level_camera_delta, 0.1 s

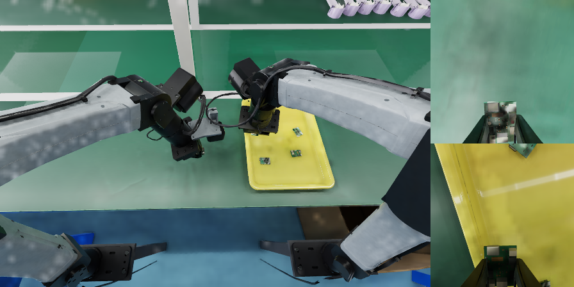R 127 483 289, 11 98 19, 98 -7 -20, 22. L -48 467 210, 34 94 0, 26 -9 -96, 22. Camera 552, 1 89 45, 100 -1 0

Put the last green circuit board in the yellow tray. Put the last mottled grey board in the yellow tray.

R516485515504496506478 L545485514512497494478
